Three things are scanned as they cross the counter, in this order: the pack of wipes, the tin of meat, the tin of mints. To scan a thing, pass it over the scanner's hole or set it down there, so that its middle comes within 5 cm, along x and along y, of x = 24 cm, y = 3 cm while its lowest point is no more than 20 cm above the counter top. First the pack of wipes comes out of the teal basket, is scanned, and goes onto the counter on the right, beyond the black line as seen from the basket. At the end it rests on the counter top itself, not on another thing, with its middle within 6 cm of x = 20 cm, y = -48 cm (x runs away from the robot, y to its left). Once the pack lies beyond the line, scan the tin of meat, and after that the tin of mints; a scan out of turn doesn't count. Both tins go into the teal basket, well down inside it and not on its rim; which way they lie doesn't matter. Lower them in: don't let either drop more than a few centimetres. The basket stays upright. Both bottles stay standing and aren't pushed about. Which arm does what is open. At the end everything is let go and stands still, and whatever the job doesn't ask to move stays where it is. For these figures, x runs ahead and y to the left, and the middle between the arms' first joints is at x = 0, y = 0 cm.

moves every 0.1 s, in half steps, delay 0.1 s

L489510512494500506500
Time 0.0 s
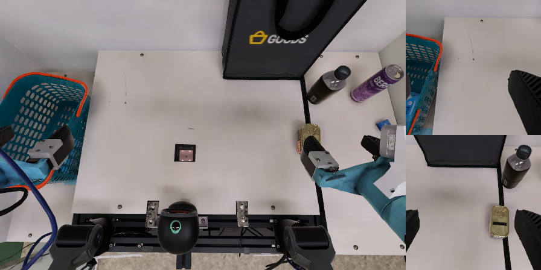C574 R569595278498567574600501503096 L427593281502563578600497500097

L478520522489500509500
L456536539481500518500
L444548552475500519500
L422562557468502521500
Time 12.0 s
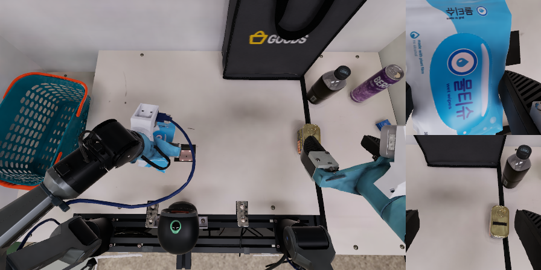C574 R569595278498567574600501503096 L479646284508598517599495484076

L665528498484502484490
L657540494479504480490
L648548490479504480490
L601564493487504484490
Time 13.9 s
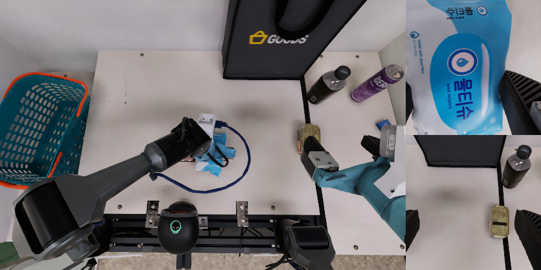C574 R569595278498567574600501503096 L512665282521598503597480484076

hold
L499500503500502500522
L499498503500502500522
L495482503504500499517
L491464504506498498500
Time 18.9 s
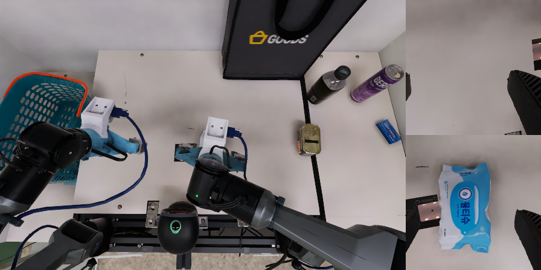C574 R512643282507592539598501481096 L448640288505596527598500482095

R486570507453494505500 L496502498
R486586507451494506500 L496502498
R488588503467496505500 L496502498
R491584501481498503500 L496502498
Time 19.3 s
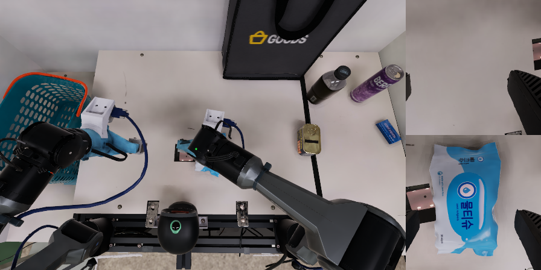C574 R511655284505599514598497482096 L448640288505596527598500482095

R494564499492498503500 L496502498
R498552497
R501532497
R502518499
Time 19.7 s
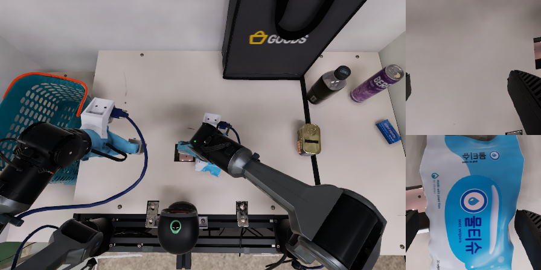C574 R510665284504600509599498484096 L447640287505596526598500483095

R503510498
R503508498
R503508498
R505506497
R505506497
R503506498
R503506498
R505506497
R505506497
R505506497
R502506496
R502506496
R502506496
R503506498
R503506498
R503506498
R502506496
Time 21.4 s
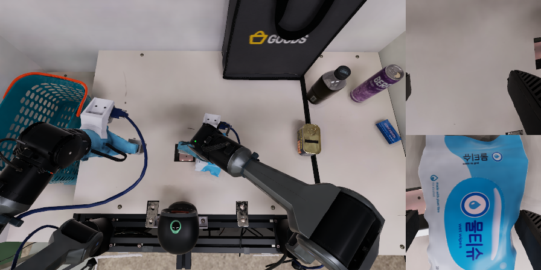C574 R510666284503600509599498484096 L447640287505596526598500483095

R502506496
R502504496
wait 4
R500502500500500500460
R500502500500500500460
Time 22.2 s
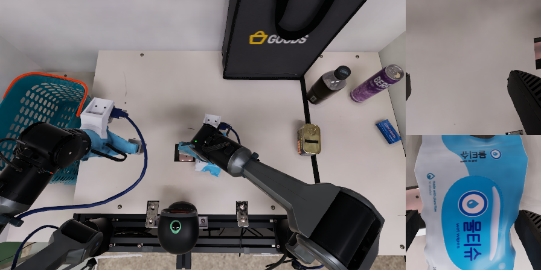C574 R510666283504600508599498484089 L447640287505596526598500483095

R500502500500500500460
R500500500500500500460
R500500500500500500460
R500502500500500500460
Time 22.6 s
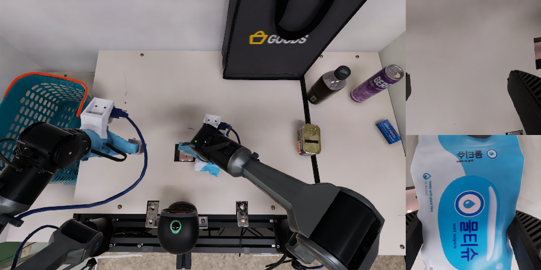C574 R510666283504600508599498484076 L447640287505596526598500483095

R500502500500500500460
R500486500
R500470500
R506444501504500499490
R509420503507500500490
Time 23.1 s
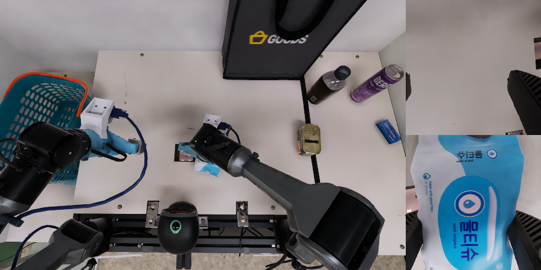C574 R511666283504600508599497484076 L447640287505596526598500483095

R516408506513500501490
R523408506517500501490
R523426506517500501490
R519440507516500502490
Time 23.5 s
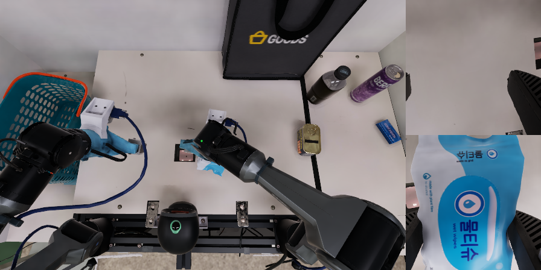C574 R514653283504599513599499483076 L447640287505596526598500483095

R510460508511500502490
R506474506508500502490
R503480505507500500490
R503482505507500500490
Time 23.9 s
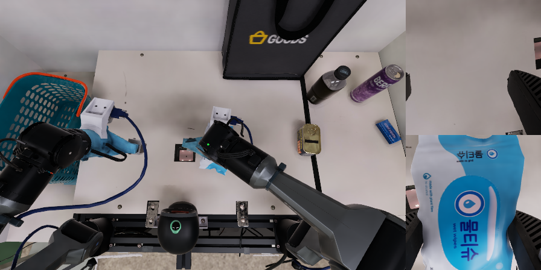C574 R514650284503599516599500483076 L447640287505596526598500483095

R502484503
R502484503
R504484502
R504484502
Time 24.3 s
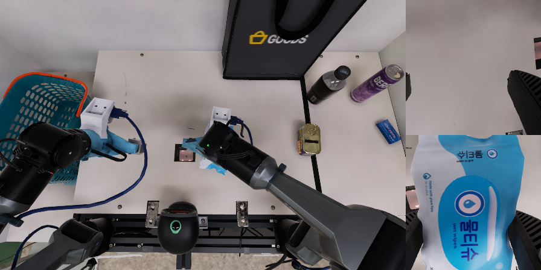C574 R515650284503599516599500483076 L447640287505596526598500483095

R502484503
R502484503
R503484505
R503486505
R503486505
R503484505
R502484503
R502484503
R503484505
R503484505
R503484505
R503484505
R503484505
R502484503
R502488503
R501490502
R501490502
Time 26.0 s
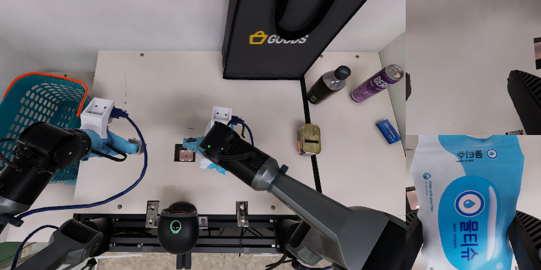C574 R515649284503598517599500484076 L447640287505596526598500483095

R520488501503504501490
R538486499503510501490
R570484497504518499490
R595484494506524498490
R624482491507532500490
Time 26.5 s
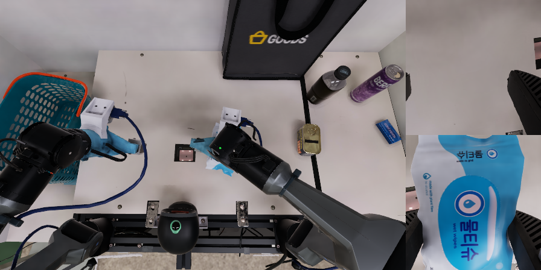C574 R521648283503598518598501478076 L447640287505596526598500483095

R641480492509538499490
R653480499509540499490
R656478504509540499490
R658482505506538498490
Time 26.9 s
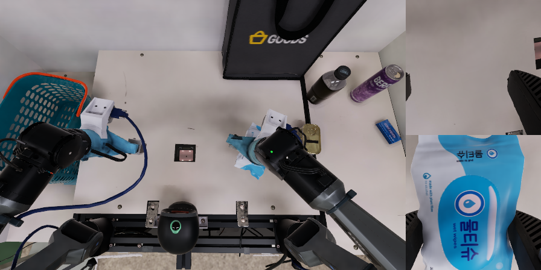C574 R545645282507598520590503457076 L447640287505596526598500483095

R656484504505536497490
R649488496501536497490
R642492489497536499490
R634494480495534503490
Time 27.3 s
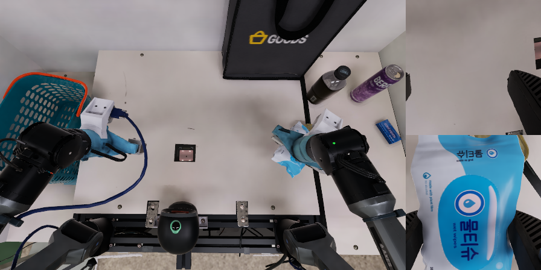C574 R572644282513597519577502437076 L447640287505596526598500483095

R629496476495532503490
R625498471494532506490
R624498470496532508490
R632508474494532509490
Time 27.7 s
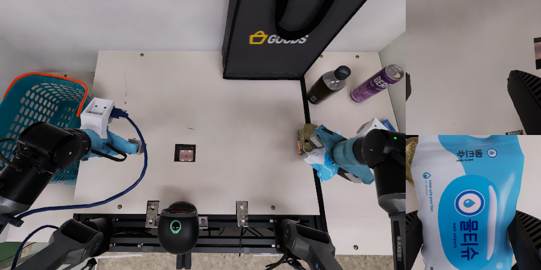C574 R597644277514598511559501420076 L447640287505596526598500483095

R635516479494532509490
R600554488494524509490
R564588498496514508490
R529594507497506507490
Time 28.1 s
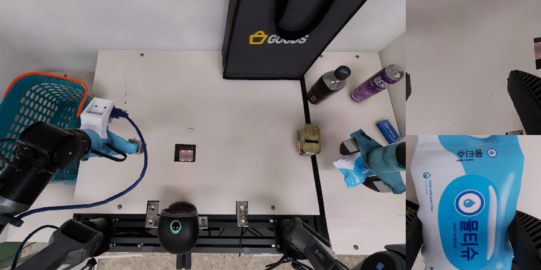C574 R614650273511599504546499411076 L447640287505596526598500483095

R510590508
R506564508
R506546508
R506524508
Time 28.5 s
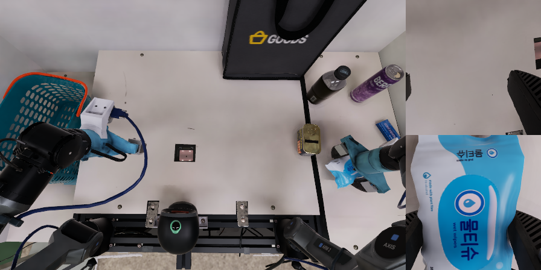C574 R616664272508600502546498411076 L447640287505596526598500483095

R504512507
R502504506
R501502504
R501502504
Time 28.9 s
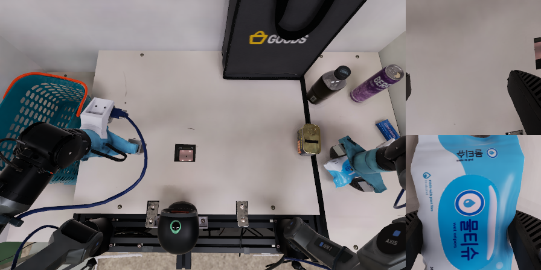C574 R616666273508600503546499411076 L447640287505596526598500483095

R501502504
R501502504
R501502504
R501502504
R502502503
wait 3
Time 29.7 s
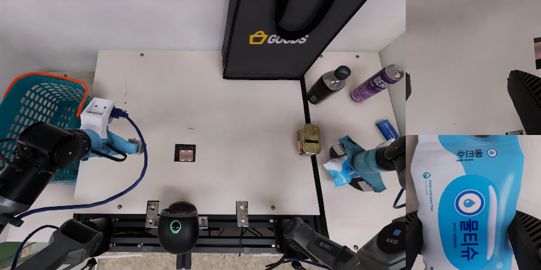C574 R616666273508600503545499411076 L447640287505596526598500483095

hold
R501498502498500501515
R501498502498500501515
R501480502501500497512
R500462500
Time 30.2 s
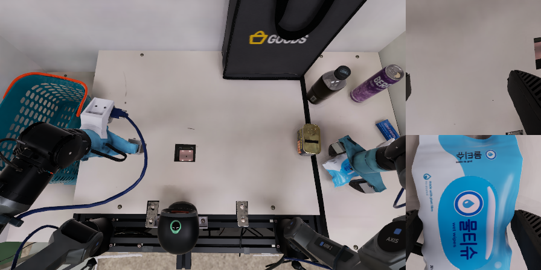C574 R616666273508600503545499411089 L447640287505596526598500483095

R498430501503498493500
R495404503503496491500
R475404517506476491500
R455418530506456491500
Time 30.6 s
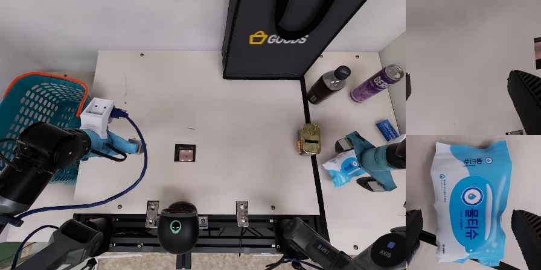C574 R616656275511599506546500411089 L447640287505596526598500483095

R442446539506438491500
R435464546504432492500
R434474549506430494500
R432478550505430497500
